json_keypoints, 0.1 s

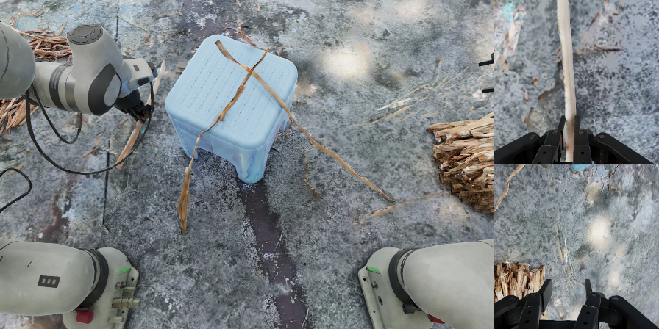R 345 -445 405, 49 3 -87, 83 27 48, 45. L 452 330 50, 0 0 -100, -30 -95 0, 13. Camera 3 0 877, 34 0 -94, 0 -100 0
{"right": {"points": [286.4, -448.2, 509.8, 318.1, -453.8, 389.7, 372.6, -435.9, 421.0]}, "left": {"points": [452.2, 329.4, 170.5, 447.4, 314.1, 50.4, 457.3, 345.2, 50.5]}}

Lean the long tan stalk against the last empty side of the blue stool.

{"right": {"points": [286.1, -448.2, 509.7, 318.4, -453.6, 389.8, 372.4, -435.9, 421.0]}, "left": {"points": [450.7, 329.4, 204.3, 447.4, 319.3, 84.3, 453.6, 338.8, 84.2]}}
